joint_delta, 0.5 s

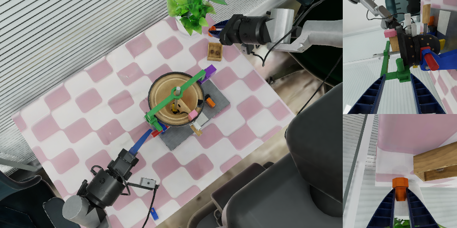R joints -44 -56 66 -71 144 -10 -49, 545 -268 46, 67 24 -71, -32 95 2, 20. L joints -9 51 -26 -73 156 68 -46, 343 158 182, 31 -95 -3, 14 8 -99, 48. Camera 153 208 1120, 20 -15 -97, -59 -81 0

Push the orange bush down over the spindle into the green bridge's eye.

R483281564255348585569480 L464558553374391420649501
